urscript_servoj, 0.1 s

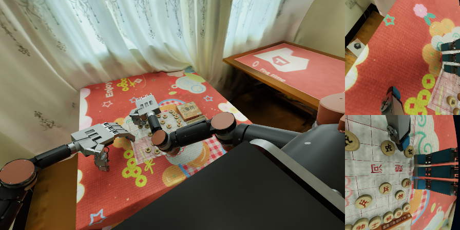R joints 154 -101 -21 43 -14 -73 -73, 678 -186 14, 2 -14 -99, -72 68 -11, 24, tips -99 -66 135, -94 -103 130, -68 -119 127, -42 -134 123. L joints -128 -91 -57 63 -74 -45 -115, 526 47 32, -3 24 -97, 78 -60 -17, 145, tips -104 36 147, -159 208 125, -127 221 126, -95 234 127. Torso joints 420. Base. Head -32 46. Camera 120 -32 613, 60 -36 -72, -52 -85 0
servoj([2.6838, -1.7715, -0.3660, 0.7520, -0.2380, -1.2737, -1.2709]) # right
rq_move(212) # right
set_thumb([-0.099, -0.066, 0.135]) # right
set_index([-0.094, -0.103, 0.130]) # right
set_middle([-0.068, -0.119, 0.127]) # right
set_ring([-0.042, -0.134, 0.123]) # right
servoj([-2.2415, -1.5904, -0.9900, 1.0922, -1.2873, -0.7920, -2.0132]) # left
rq_move(0) # left
set_thumb([-0.104, 0.036, 0.147]) # left
set_index([-0.159, 0.208, 0.125]) # left
set_middle([-0.127, 0.221, 0.126]) # left
set_ring([-0.095, 0.234, 0.127]) # left
set_torso([0.420])
set_base([0.000, 0.000, 0.0000])
set_head([-0.5583, 0.8032])

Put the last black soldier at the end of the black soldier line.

servoj([2.6842, -1.7703, -0.3606, 0.7574, -0.2396, -1.2751, -1.2770]) # right
rq_move(205) # right
set_thumb([-0.098, -0.067, 0.134]) # right
set_index([-0.093, -0.103, 0.130]) # right
rq_move(1) # left
set_ring([-0.095, 0.235, 0.127]) # left
set_base([0.000, 0.000, -0.0005])
